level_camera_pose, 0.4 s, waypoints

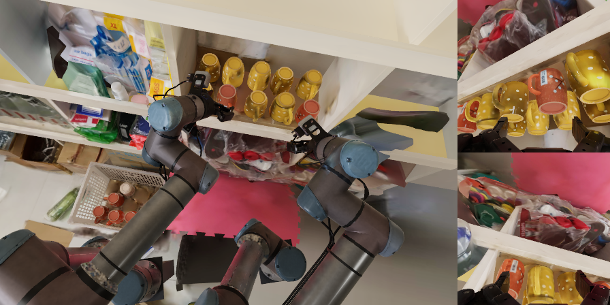R 303 760 326, -3 87 50, -99 5 -13, 88. L 33 765 469, 49 67 56, -75 0 66, 88. Camera 920, 7 94 35, 100 -7 0
R576690331497587550401505487088 L508691367549567556425500566088

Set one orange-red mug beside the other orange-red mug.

L512700386562565544442500582088
